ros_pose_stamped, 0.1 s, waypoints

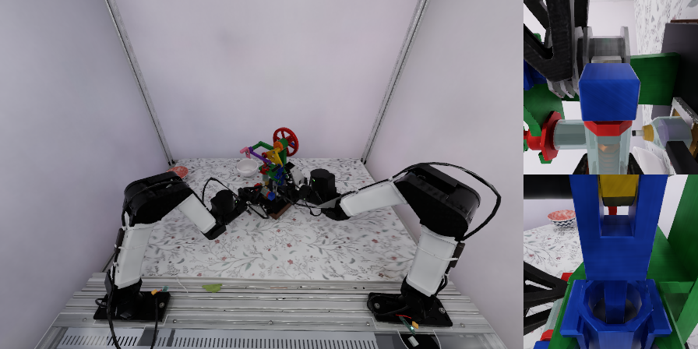R 376 -56 158, 65 72 -24, 74 -67 0, 52. L 379 30 127, 75 -66 -1, 0 1 -100, 24. Camera -176 4 666, 77 2 -64, 1 -100 -2
right_pose: {position: {x: 0.3761, y: -0.0556, z: 0.1580}, orientation: {x: -0.720, y: -0.321, z: -0.563, w: 0.250}}
right_gripper: {position: 0.0522}
left_pose: {position: {x: 0.3791, y: 0.0296, z: 0.1271}, orientation: {x: -0.288, y: 0.649, z: -0.641, w: 0.293}}
left_gripper: {position: 0.0241}

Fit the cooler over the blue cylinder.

right_pose: {position: {x: 0.3773, y: -0.0543, z: 0.1649}, orientation: {x: -0.706, y: -0.320, z: -0.578, w: 0.257}}
right_gripper: {position: 0.0117}
left_pose: {position: {x: 0.3823, y: 0.0253, z: 0.1295}, orientation: {x: -0.288, y: 0.647, z: -0.644, w: 0.292}}
left_gripper: {position: 0.0000}
